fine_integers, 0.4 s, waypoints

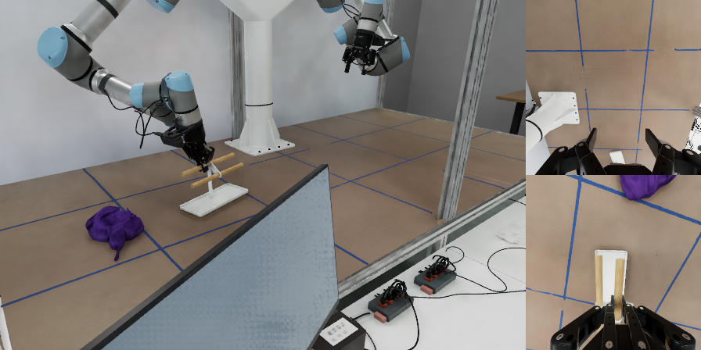R 425 -560 136, -7 24 -97, -96 -26 0, 16. L 416 189 380, 0 -25 -97, 100 -1 0, 88. Camera 1514 -1150 599, -73 57 -37, 61 79 0
42543,-56002,13595,-23604,18029,3035,1647,41606,18878,38028,20963,20752,-2712,8760

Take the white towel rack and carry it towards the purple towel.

42541,-55991,12878,-23611,18067,3039,1,41606,18878,38026,20963,20751,-2713,8758
